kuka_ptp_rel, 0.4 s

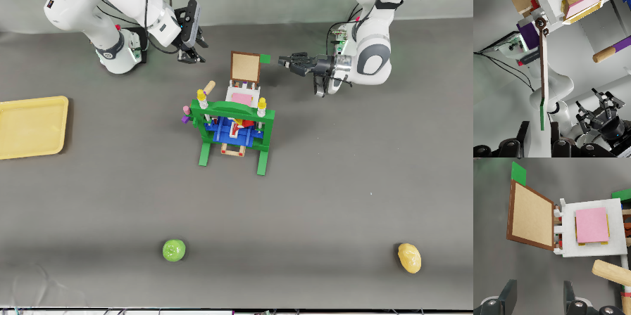R joints 60 -26 -4 -150 30 141 -39, 208 -101 299, -10 47 -88, 96 -19 -22, 44. L joints 9 0 -29 -169 -100 92 15, 187 167 221, -18 -98 -1, 89 -16 42, 20. Camera 827 39 1061, -32 -4 -95, 0 100 -4

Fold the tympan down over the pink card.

R: PTP_REL {A1 3.95, A2 2.30, A3 -7.68, A4 -4.03, A5 10.10, A6 5.99, A7 -14.02}
R: GRIP(44.2)
L: GRIP(20.3)
